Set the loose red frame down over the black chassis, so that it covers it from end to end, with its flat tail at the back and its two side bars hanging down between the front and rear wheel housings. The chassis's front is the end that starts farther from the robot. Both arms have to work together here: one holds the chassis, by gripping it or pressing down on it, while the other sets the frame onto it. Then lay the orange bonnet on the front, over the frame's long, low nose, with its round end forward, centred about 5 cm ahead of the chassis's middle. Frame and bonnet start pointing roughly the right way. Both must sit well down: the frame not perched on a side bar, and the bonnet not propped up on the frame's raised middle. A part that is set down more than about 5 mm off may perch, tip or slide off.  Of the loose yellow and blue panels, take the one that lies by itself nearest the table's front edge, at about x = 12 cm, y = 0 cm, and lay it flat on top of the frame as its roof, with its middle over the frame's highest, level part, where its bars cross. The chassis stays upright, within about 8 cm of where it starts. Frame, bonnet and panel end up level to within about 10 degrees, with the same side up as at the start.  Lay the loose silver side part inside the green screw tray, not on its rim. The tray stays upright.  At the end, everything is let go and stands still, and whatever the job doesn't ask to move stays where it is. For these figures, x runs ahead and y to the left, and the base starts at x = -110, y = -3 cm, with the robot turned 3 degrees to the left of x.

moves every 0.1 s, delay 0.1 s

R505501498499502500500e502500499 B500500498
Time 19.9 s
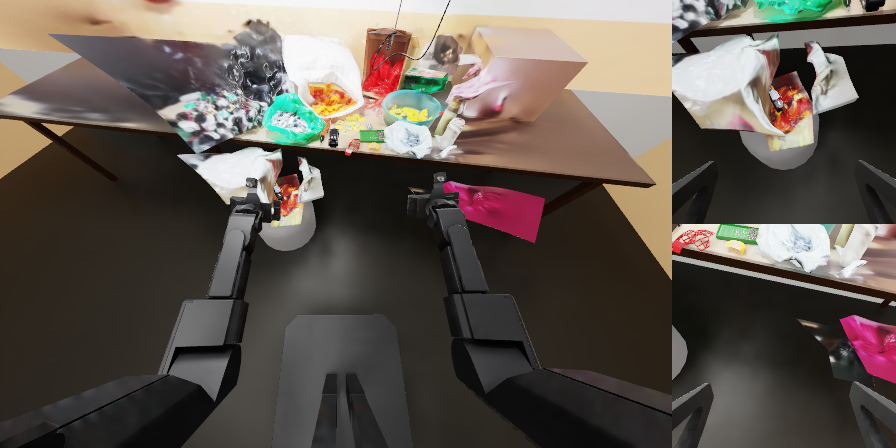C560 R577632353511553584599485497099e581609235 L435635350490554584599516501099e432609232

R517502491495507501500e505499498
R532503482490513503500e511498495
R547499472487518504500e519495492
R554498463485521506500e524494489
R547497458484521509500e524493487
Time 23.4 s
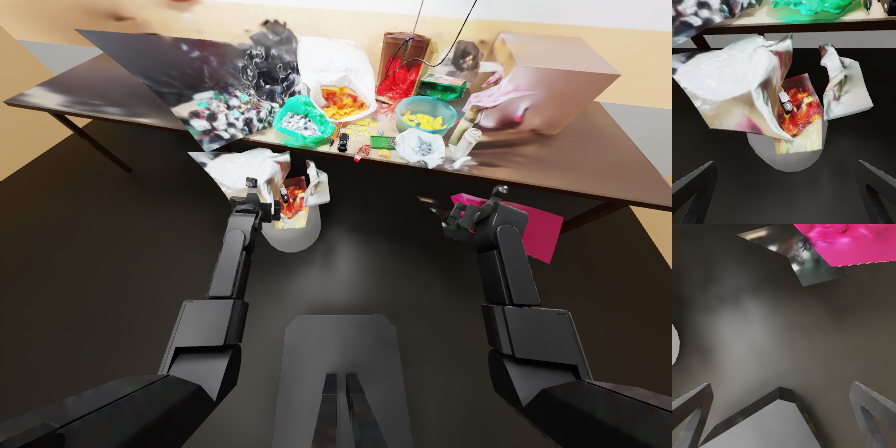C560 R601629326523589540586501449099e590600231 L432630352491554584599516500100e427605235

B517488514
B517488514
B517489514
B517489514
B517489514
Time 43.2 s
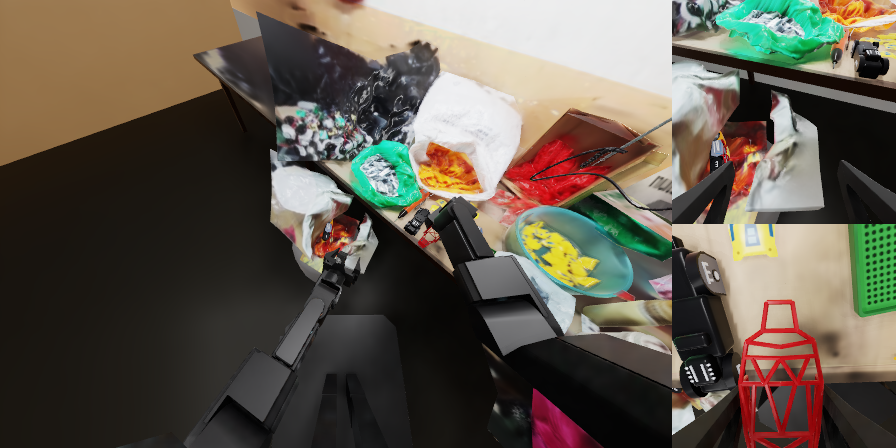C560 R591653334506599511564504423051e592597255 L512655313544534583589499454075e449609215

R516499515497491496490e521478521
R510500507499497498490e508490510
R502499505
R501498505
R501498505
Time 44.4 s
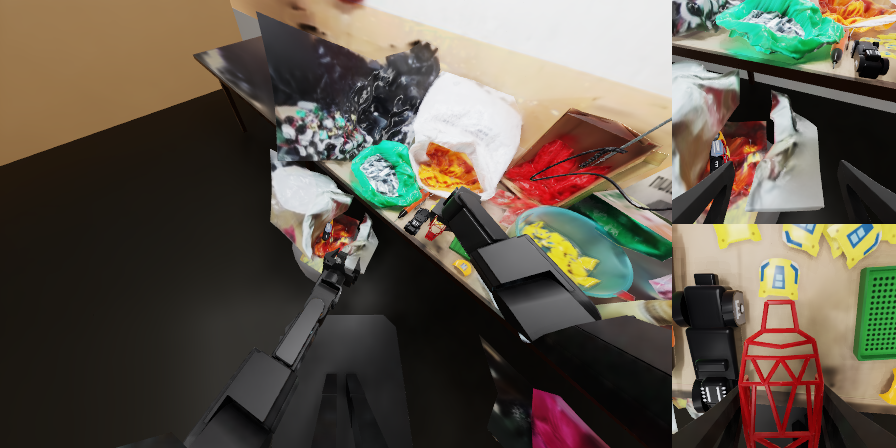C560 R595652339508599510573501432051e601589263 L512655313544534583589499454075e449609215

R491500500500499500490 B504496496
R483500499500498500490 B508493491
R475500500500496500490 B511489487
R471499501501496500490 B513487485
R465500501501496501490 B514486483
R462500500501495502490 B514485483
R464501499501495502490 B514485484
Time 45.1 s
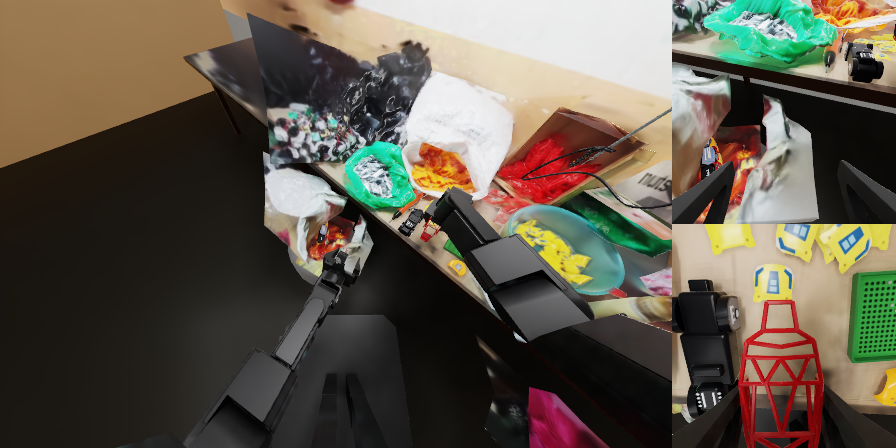C560 R588651338511599509575498433051e597589263 L511654312544534583589500454075e448607214

R466501497501495502490 B514485484
R466502496501496502490 B514485484
R465501496501496502490 B514485484
R464503494500495502490 B514485484
R465503493500495502490 B514485484
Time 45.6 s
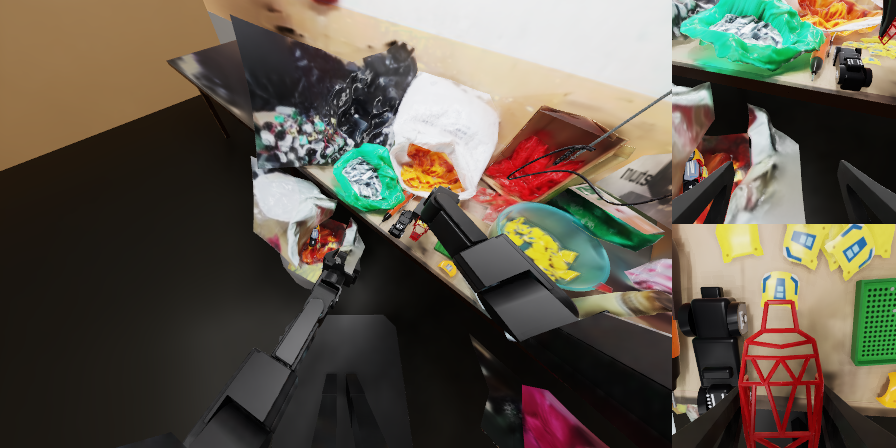C560 R578650337510599511578499437051e593591264 L510655311544534583589500454075e448608213

R465504492500496502490 B514485484
R465504491500496502490 B514485484
R464505489500495502490 B514485484
R465506488500495502490 B514485483
R466506487499496502490 B514485483
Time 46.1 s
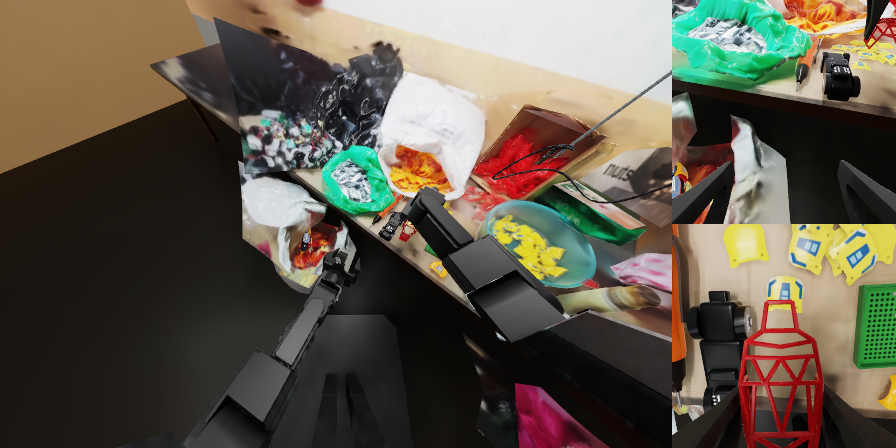C560 R570651334510599512579500439051e590594261 L512656309546534582588500452075e447609213

R465506488499496502490 B514485483
R465504489499495502490 B514485484
R465504488499495502490 B514485484
R466504488500496502490 B514485484
R465504488500496502490 B514485484
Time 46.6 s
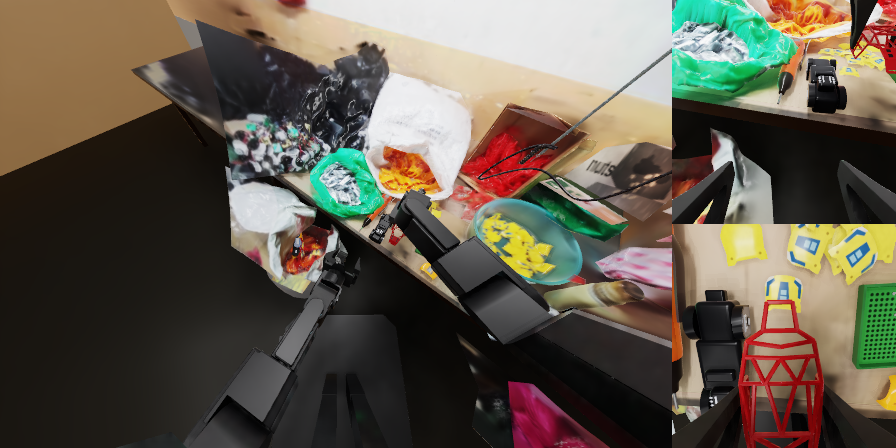C560 R558651335509599512582499443051e584595265 L510656311544534583589500453075e447609213

R465505486499495502490 B514485484
R465505486499495502490 B514485484
R466504486500496502490 B514485484
R465504485500496503490 B514485484
R465504484499496503490 B514485484
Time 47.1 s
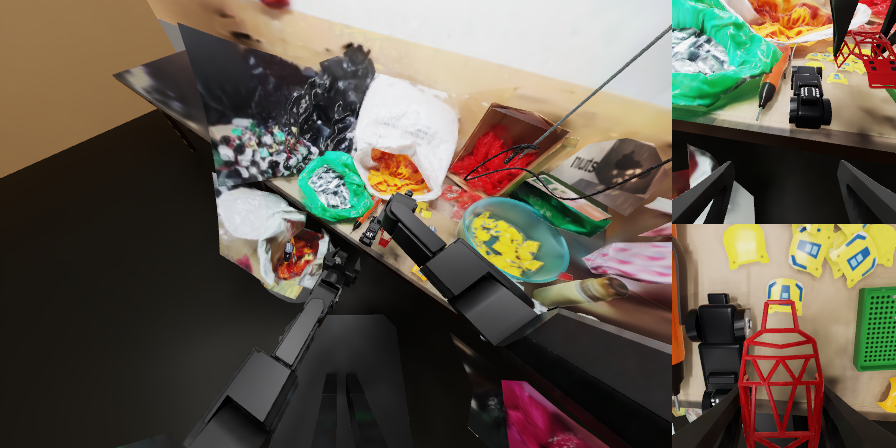C559 R552651333509599513585499447051e584596266 L515656311544534583589500454075e452609213

R466504485499496502490 B514485484
R466503486499496502490 B514485484
R474503487499497503490 B510489488
R483503490500498502490 B507492493
R489503491 B504496497
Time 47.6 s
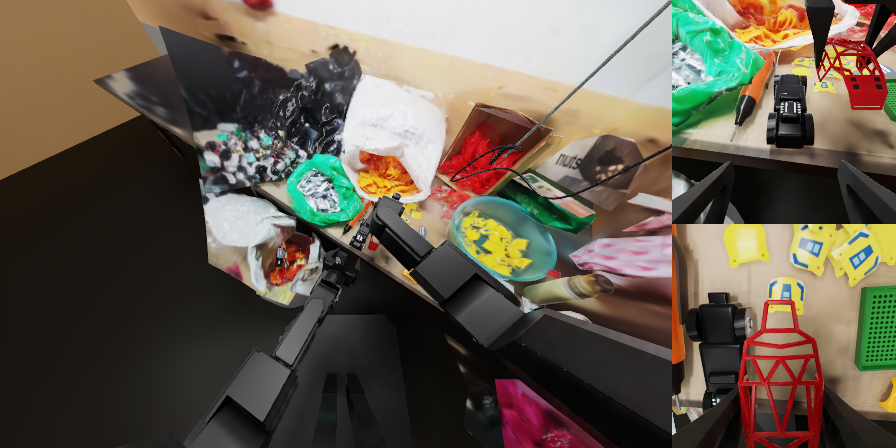C560 R540653327508599512586499450051e575599263 L511657308545534583588500453075e447610211

R488504490
R488504490499498502490
R488504490499498502490
R490502493
R493500497
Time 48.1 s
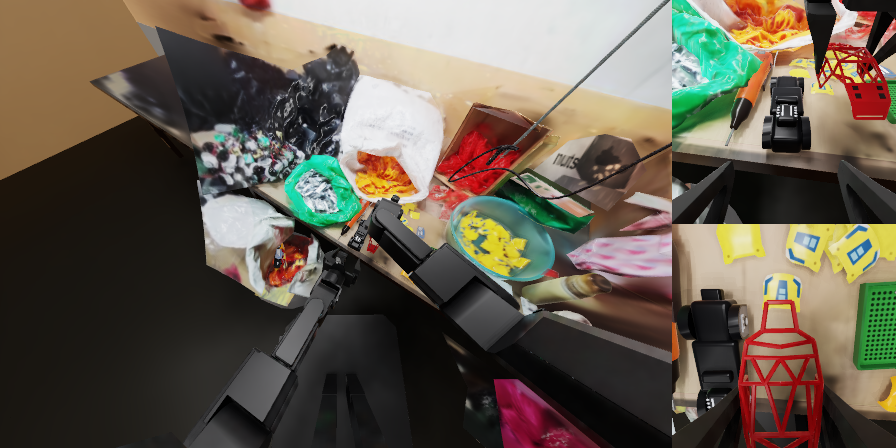C560 R535651329507599512587499452051e573597266 L508654311543534584589500454075e446607213

R497500500
hold
hold
R494502502 L502503503500500500511
R488503505499500501490 L504505506500500500511
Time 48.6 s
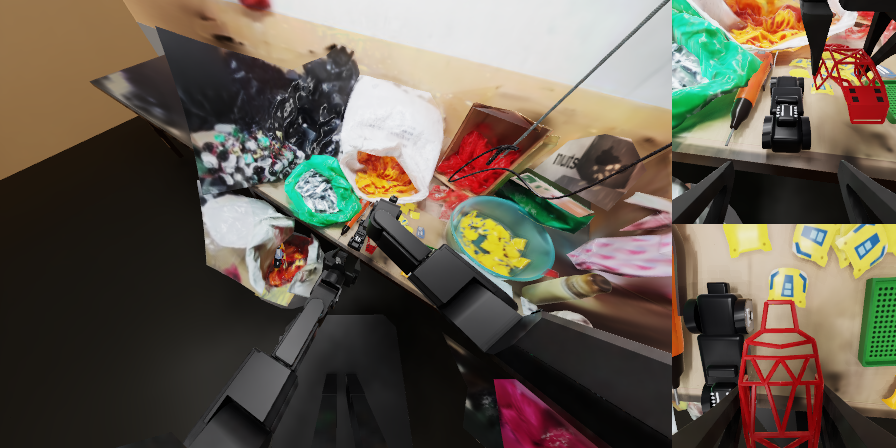C560 R534650328506599512588500452051e571597266 L508654311543534584589500454077e446607214

R480503509499499501490 L507509512500501500506
R479504514499499501490 L512510514
R478505519 L515511516
R481505521500500500490e480491522 L516512514e508502526
R485506517e484491519 L514512511e505501524
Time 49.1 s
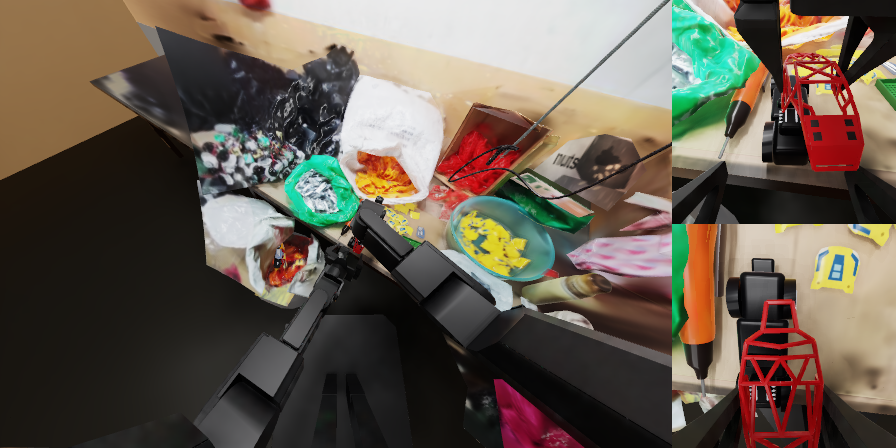C560 R522654330503599511589502454051e563597268 L510658318543533584589500454085e448608221

R499504513 L513511509499503501500
R503503508 L508511508
R505502507 L510508507
R504502507 L512505506
R503501506 L511504505
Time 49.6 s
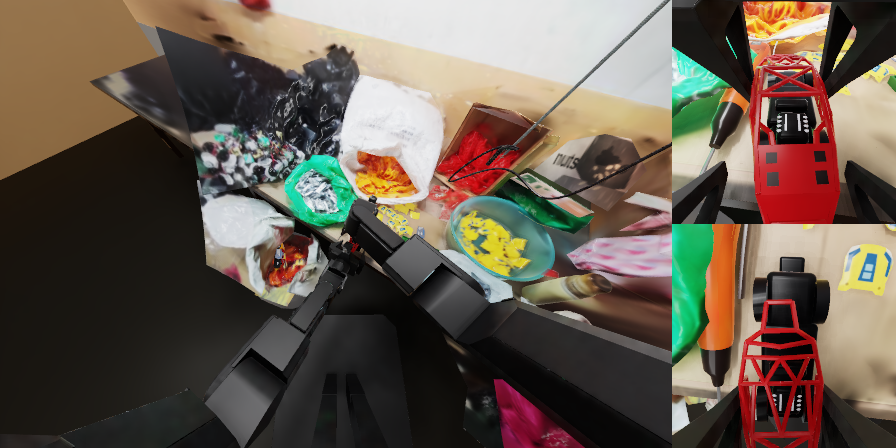C560 R519656333504599511589501455051e559596272 L513663323544534583588500453085e450608230

R503500506 L508503504
R503502506 L506501502e498500510
R503504506 L506499500e497500508
R503505504 L506499499501503501493
R503504504 L495502500501501501493
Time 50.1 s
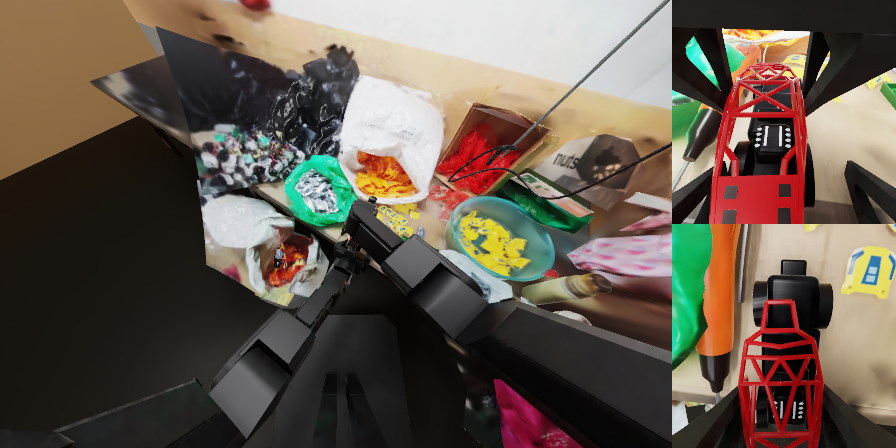C560 R519658333504599511589502455051e558596272 L518663324545534583588498453084e452608234

R504503504e503496506 L495503500501501501486
R504502503e504496506 L494503501500500501486
R506501504 L497502501500500501486
R508501504 L500500501500500500486
R509501504 L502500499500500500486
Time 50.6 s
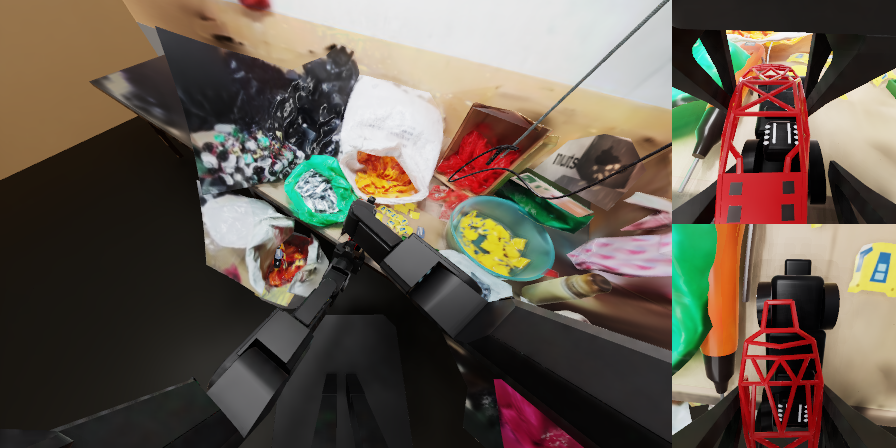C560 R518658334503599512589503454051e558596272 L516664324544534583588500453058e451608234

R507501504 L503500499500500499486
R504500503 L503500499500500499487
R504500503 L503500499500500500493
R503500502 L502501499500500500493
R503500502 L502500499500500500493
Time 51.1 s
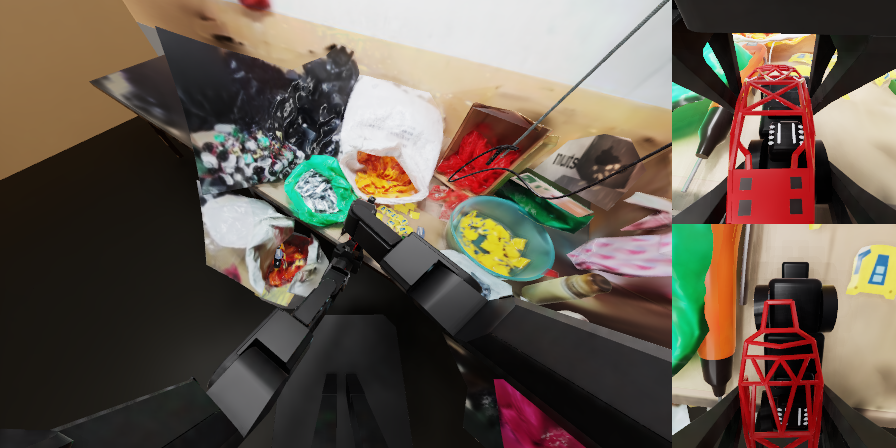C560 R518658334503599511589502454051e558595273 L515664324544534583588500453053e450608234

R503500502 L501501499
R502500502 L502500499
R502500501 L502500499
R502500501 L502500499
hold
hold
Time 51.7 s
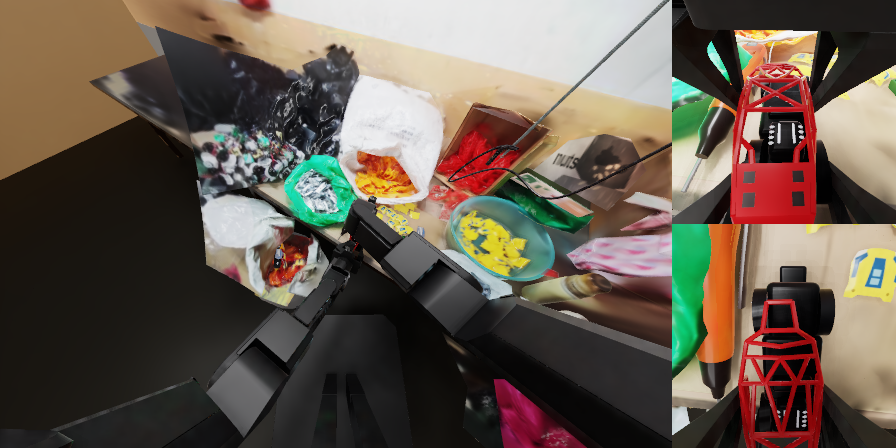C560 R519658334504599511589502454051e558595273 L515664324544534583588500453053e450608234

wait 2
R503499502
R507498504501501500490
R511498507
R510497507501502499490
R506498505
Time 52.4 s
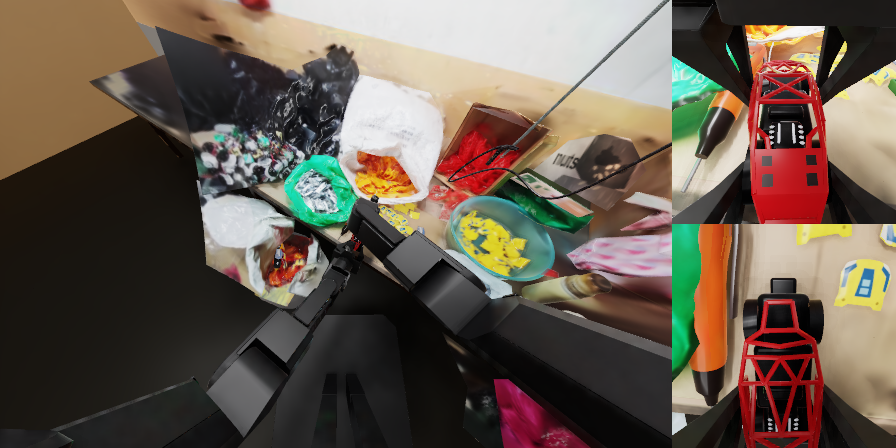C560 R521658335504599511589501454051e559595273 L516664324544534583588500453053e450608235

R502501503
R501506500
R500508498
R498509498
R495509498
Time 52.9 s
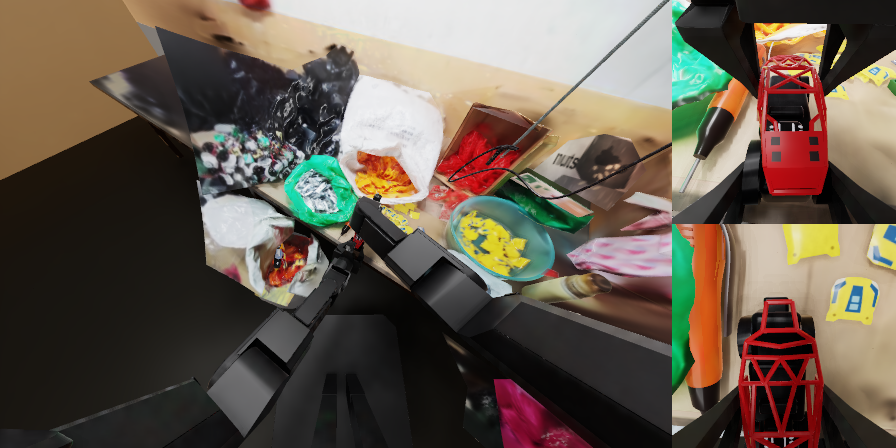C560 R524659337506599513588501453051e560594274 L516664324544534583588500453053e451608235

R496508497
R495508497
R492508498e495498504 L497501501
R492506498e495498504 L497501501
R494501500 L497501501
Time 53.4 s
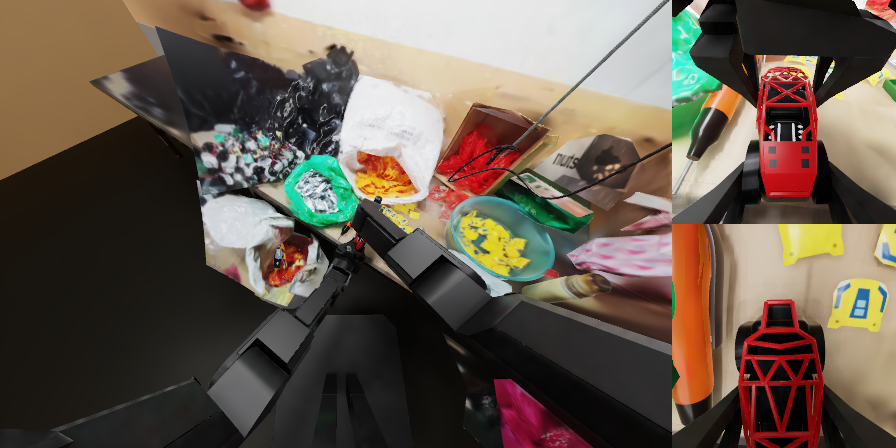C560 R524663338505599512588501452051e560594274 L517664324545534583588499452053e451608235

R494499500 L497501501
R493499499 L498501500
R493499499 L498501500
R493500499
R493500499
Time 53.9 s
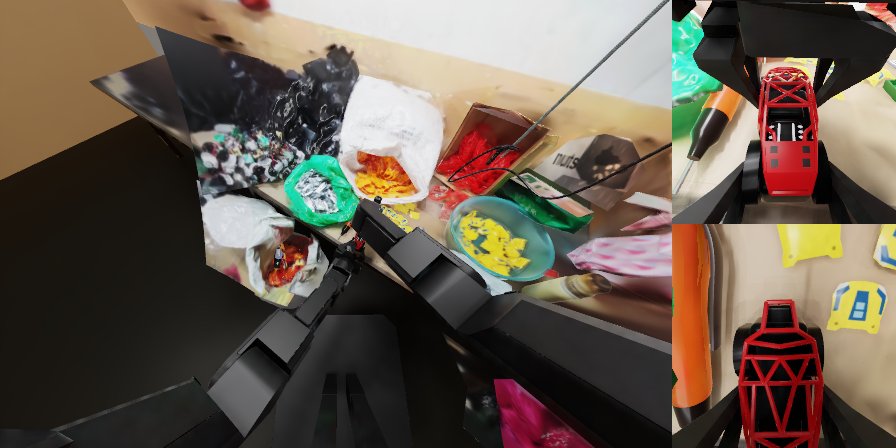C560 R525663338506599512588501452051e559594275 L517664324545534583588499452053e451608235

R494500499
R497500499
R498501499
R498501500
R498501499
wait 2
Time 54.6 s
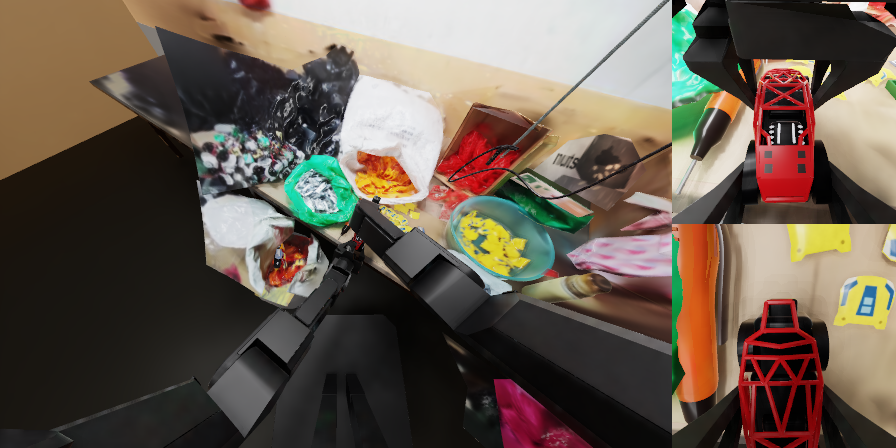C560 R523662338505599512588501452051e559594275 L516664324544534583588500453053e451608235

hold
R500501498
R501502496
R501502497500500500518
R501502497500500499518
R501502498500500499513
R500502498
R500502498
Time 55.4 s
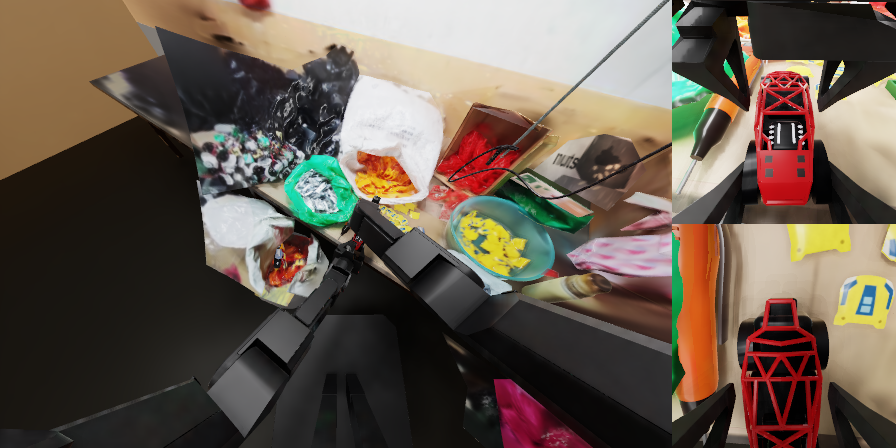C560 R523662338506599512588501453067e558594275 L516664324544534583588500453053e451608235

R502503497
R502502498
R502501499
R502501499
R502502499
R502502499
R502501499
R502501499
R502502499
R501502499
R501502499
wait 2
R500492499
R500482499
R502470500
R511462501503500500500
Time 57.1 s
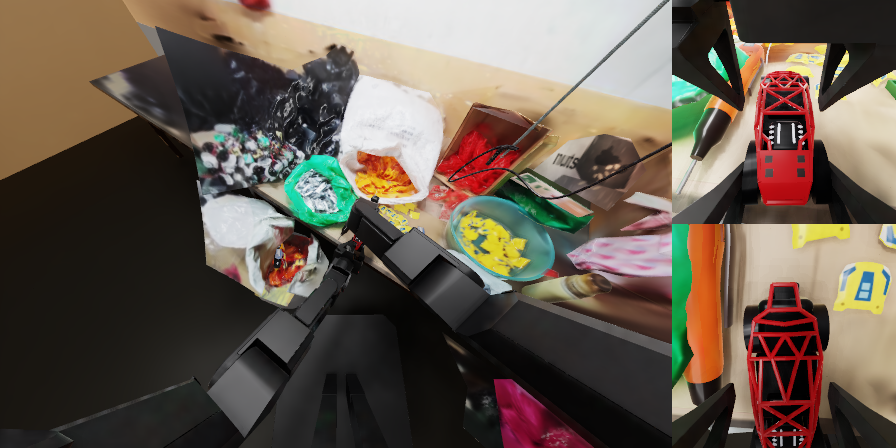C560 R521659335506599509588500452067e560594275 L516664324544534583588500453053e451608235

R523471496505501499508
R529482491507502498508
R530491482505503498505
R529498474503503498500
R530498477503503498500
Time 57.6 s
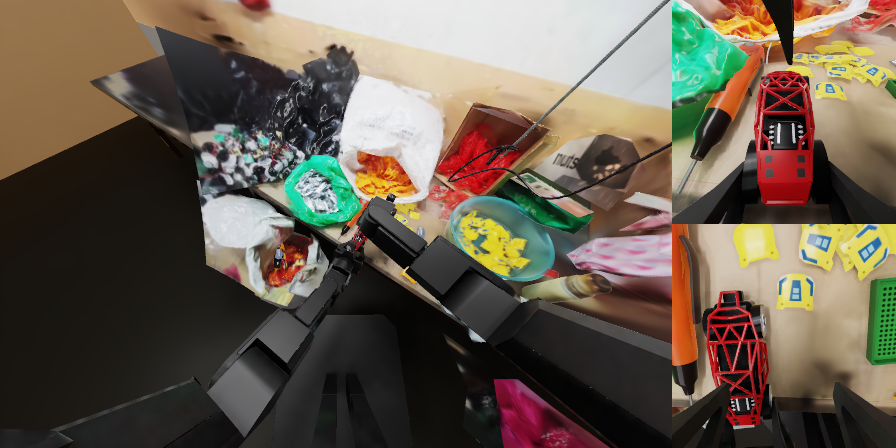C560 R533650329510598515585500447075e572594270 L516664324544534583588500453053e451608235

R530497479504504499500
R520497488503502499500
R518497485502502499500
R521494483504504499500e513507472
R528497474504504498500e517509461
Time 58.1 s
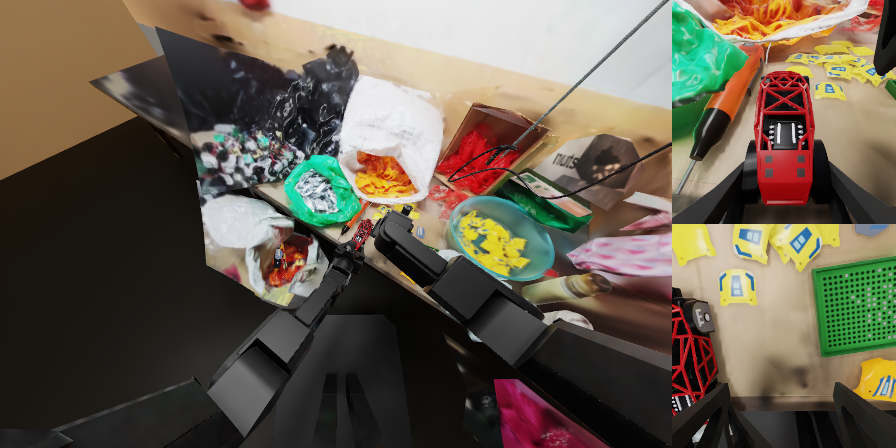C560 R547650319514597518582499442075e584598259 L519665323545534583588500452053e453609234

R518503477500504500500
R518498482502503499500
R520493486505503499500
R524495479504503499500
R520500478501503499500e506505466
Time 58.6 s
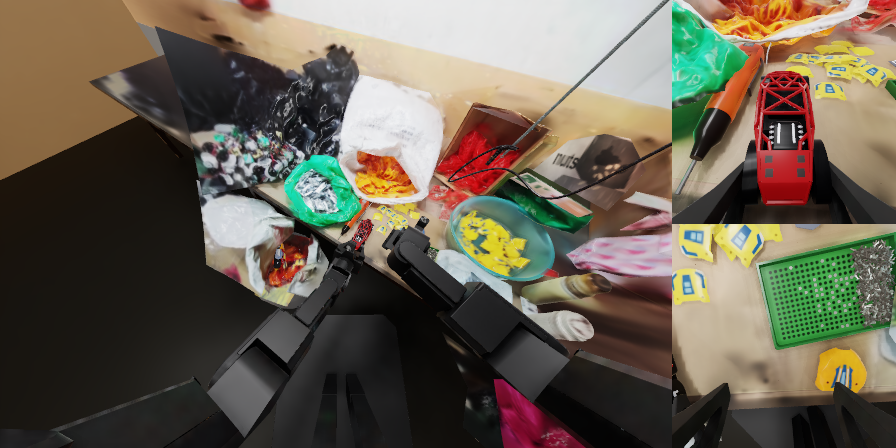C560 R556651307517596521578500438075e589601245 L519665323545534583588500452053e453609234

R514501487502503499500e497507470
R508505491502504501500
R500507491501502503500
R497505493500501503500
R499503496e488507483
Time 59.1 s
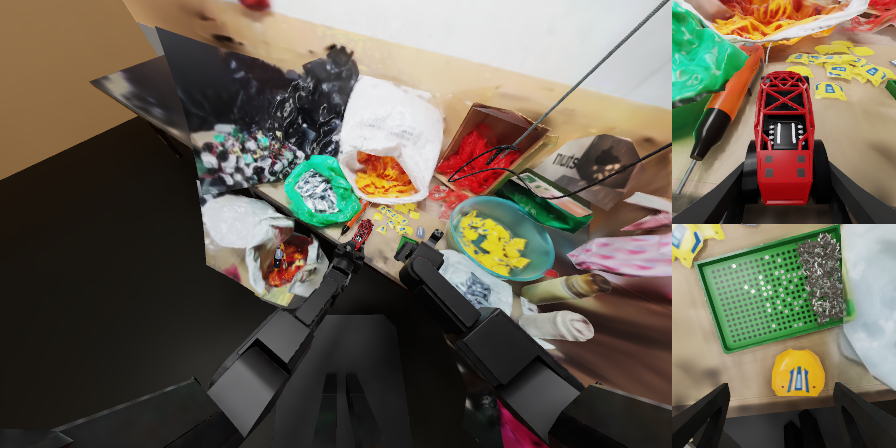C560 R565654300521595521575498434075e591603232 L519665323545534583588500452053e453609234

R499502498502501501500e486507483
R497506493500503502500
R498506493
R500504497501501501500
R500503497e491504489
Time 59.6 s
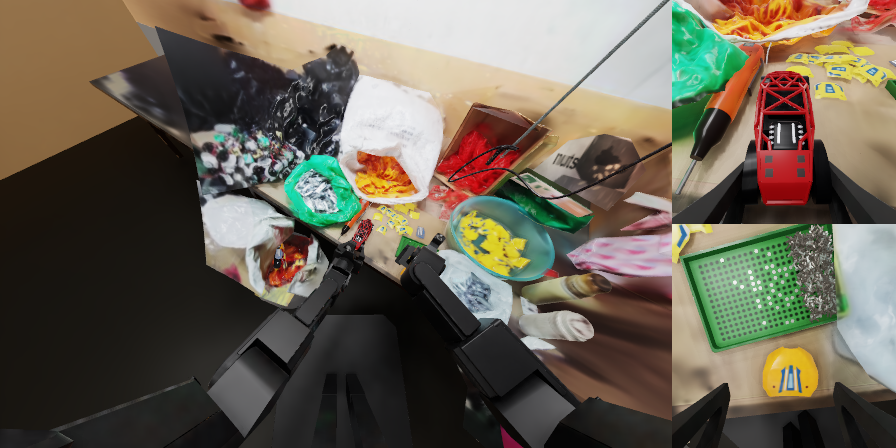C560 R566655298522595523575499434075e588604227 L519665323545534583588500452053e453609234

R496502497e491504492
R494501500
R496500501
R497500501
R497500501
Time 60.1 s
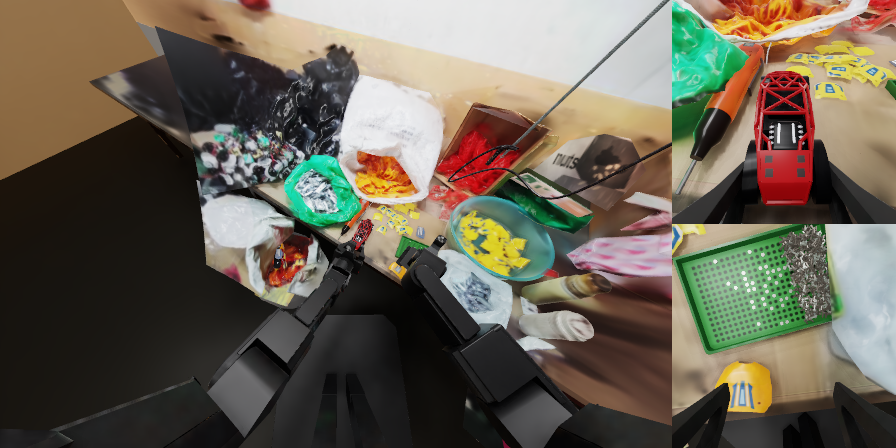C560 R567656297522595523575499433075e586605224 L519665323545534583588500452053e453609234

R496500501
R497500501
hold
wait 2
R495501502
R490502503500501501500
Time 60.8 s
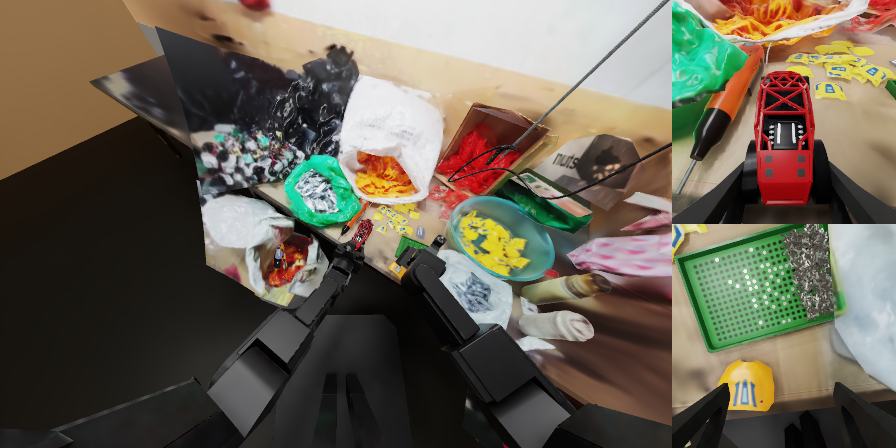C560 R566656298521595523574499433075e585605224 L519665323545534583588500452053e453609234

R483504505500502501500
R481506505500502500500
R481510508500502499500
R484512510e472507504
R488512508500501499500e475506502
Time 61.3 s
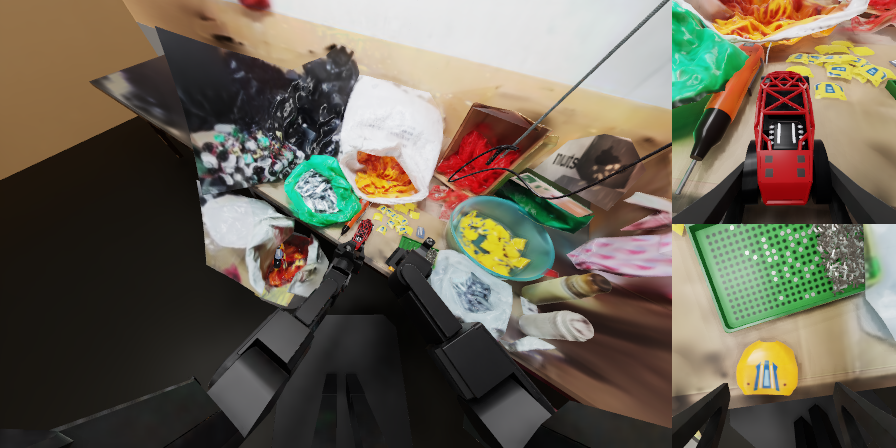C560 R557659298520595522573501431075e578607225 L519665323545534583588500452054e453609234

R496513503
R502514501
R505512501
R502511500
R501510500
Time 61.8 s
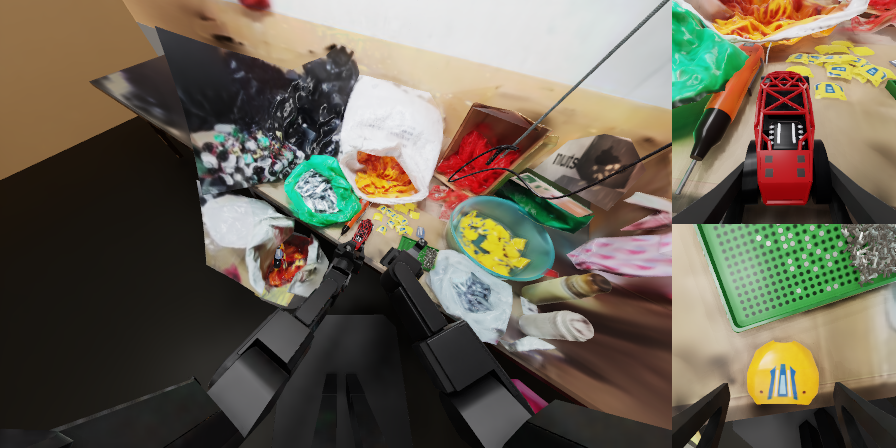C560 R555664299521595522572501430075e571609224 L519665323545534583588500452054e453609234

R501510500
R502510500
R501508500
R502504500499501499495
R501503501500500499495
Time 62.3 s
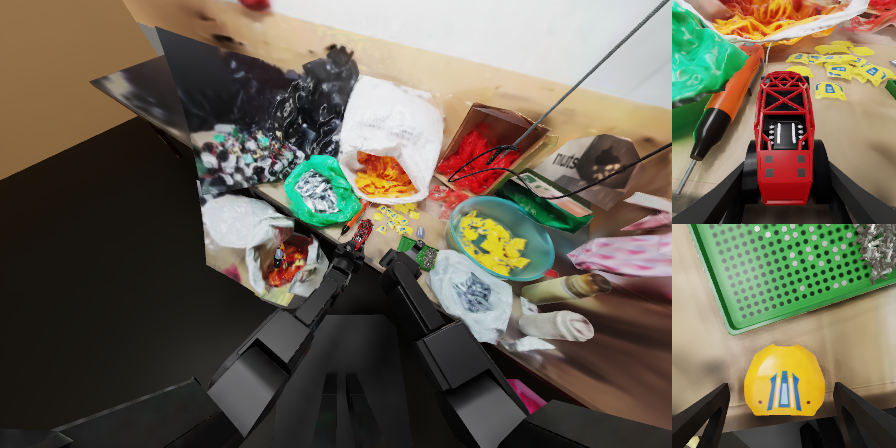C560 R555667299521595522571501430074e570609224 L519665323545534583588500452054e453609234

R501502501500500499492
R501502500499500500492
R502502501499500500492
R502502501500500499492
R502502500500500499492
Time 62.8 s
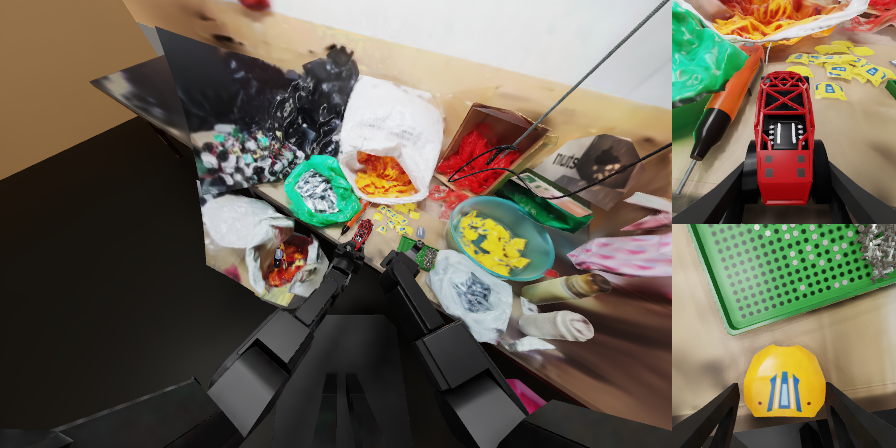C560 R555667299521595522571501430059e569609224 L519665323545534583588500452054e453609234

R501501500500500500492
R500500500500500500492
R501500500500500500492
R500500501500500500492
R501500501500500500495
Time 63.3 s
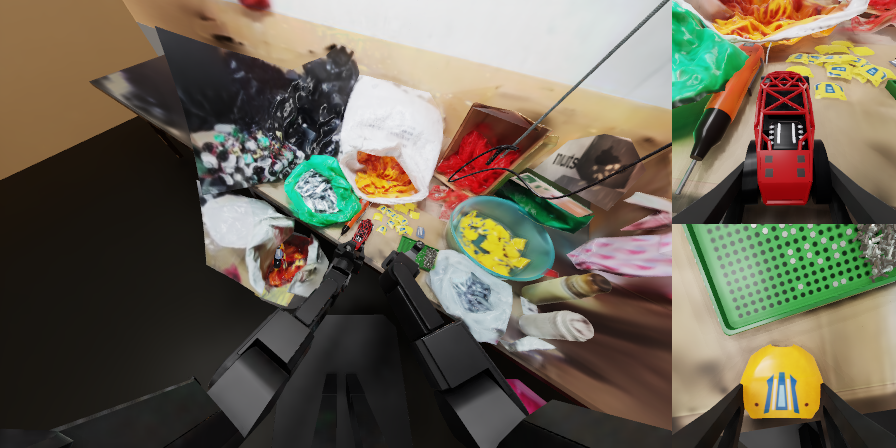C560 R555667299521595522571500430051e569609224 L519665323545534583588500452054e453609234

R501500501500500500506
hold
hold
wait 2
R501491501
R501482501
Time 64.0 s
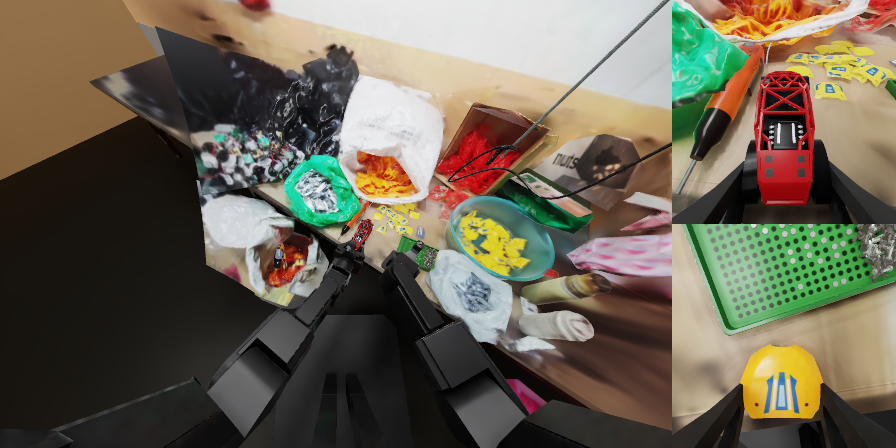C560 R555667299521596521571500430051e570609224 L519665323545534583588500452054e453609234

R499469504
R503459507504498499500
R500452519504496500500
R492449528502495501500
R486464539502493502500e497498534
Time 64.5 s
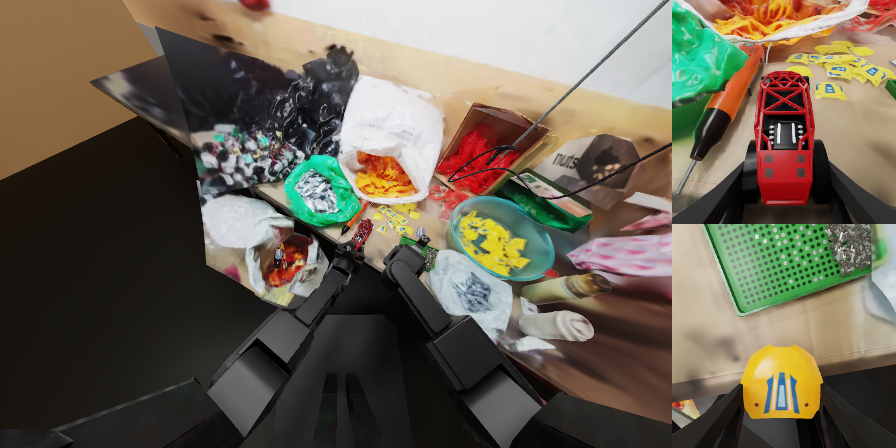C560 R553653298519597516571498430051e575608230 L519665323545534583588500452054e453609234

R483484541501491502500e482501526
R479498528496496505500
R476502528494494504500
R480498536496494503500
R478499534496494503500
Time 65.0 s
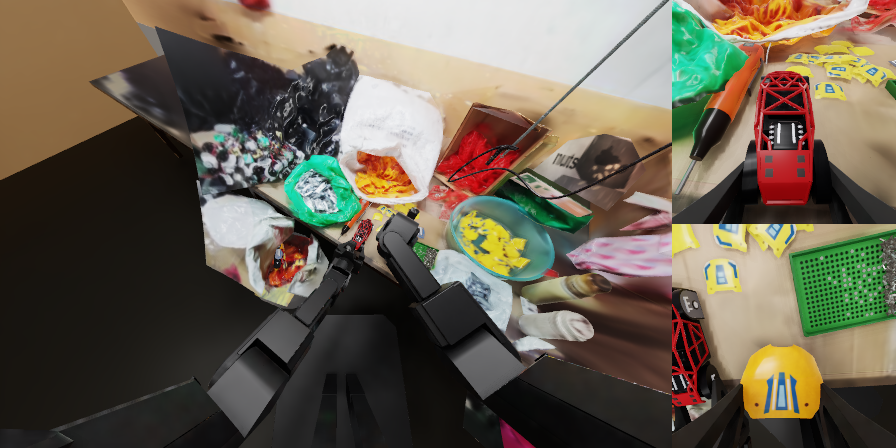C560 R546646316512598515579499439051e572606246 L519665323545534583588500452054e453609234

R476501530496493503500
R476502530495493503500
R478500531495494503500
R486499520497497502500e496489527
R488502516498498501500e498489523
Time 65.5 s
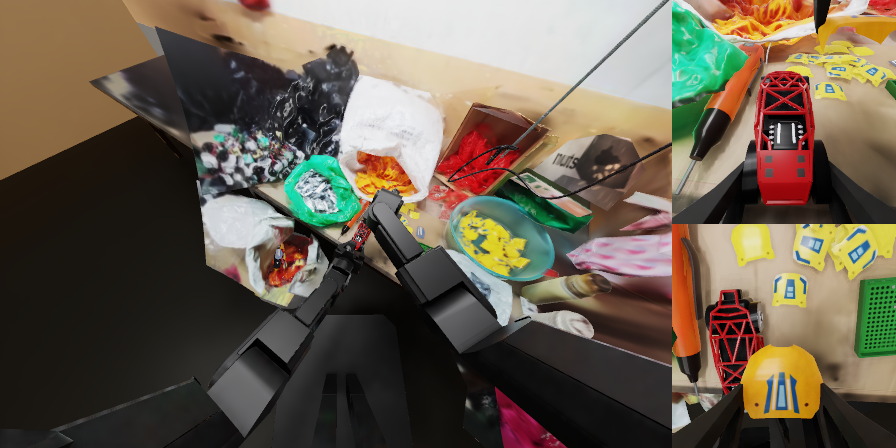C560 R536646331504600508585501448051e566601262 L519665323545534583588500452054e453609234

R491506515498495500500
R493505517497496500500
R491502516498497501500
R488502512498498502500e496489519
R490502508498498501500e499490517
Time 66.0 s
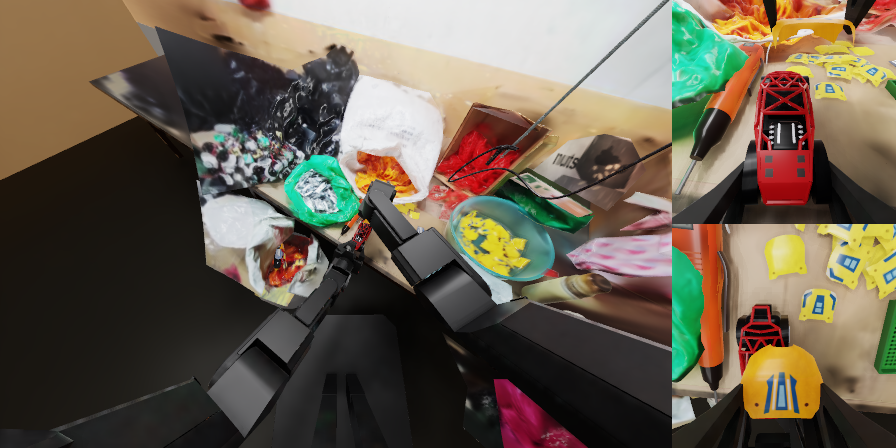C560 R531648337500600504588502453051e565597271 L519665323545534583588500452054e453609234

R499502507500497497500
R501506503
R501506499
R500506499
R499506500e505496506
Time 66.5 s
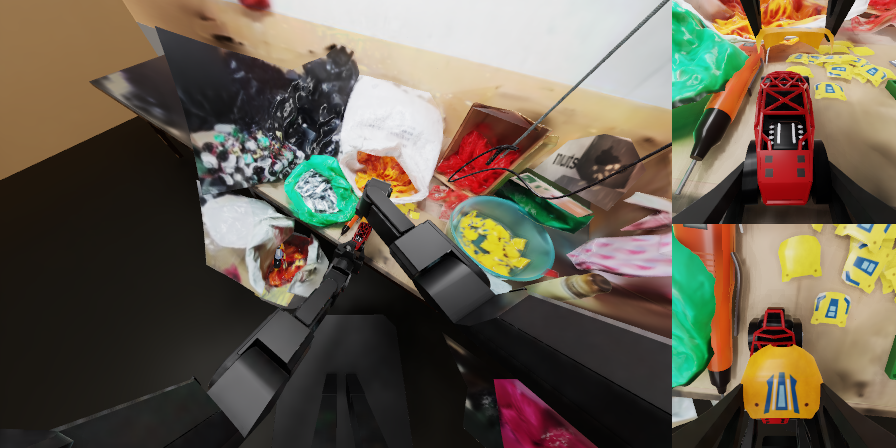C560 R530650340501600503589500454051e564594275 L519665323545534583588500452054e453609234

R498507498e505495506
R503503503501498497500
R509501504
R508501502
R507500503
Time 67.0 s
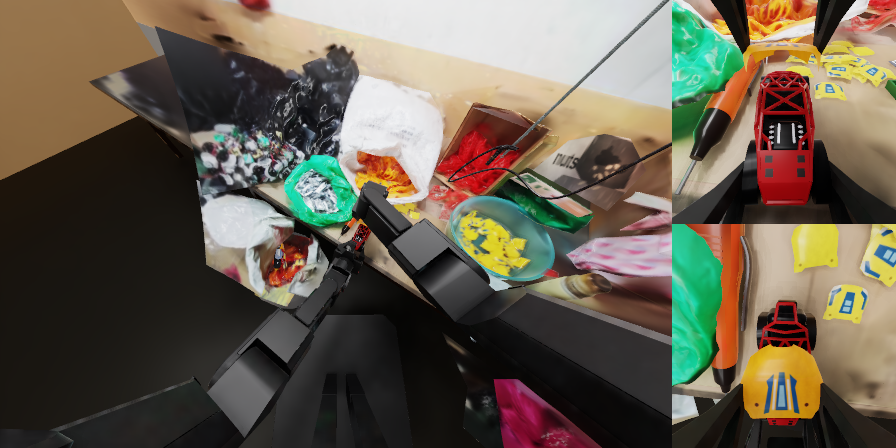C560 R527652339499600502589502455051e564594276 L519665323545534583588500452054e453609234

R507500502
R507500502
R507500503
R506499503
R503499502
R501500500
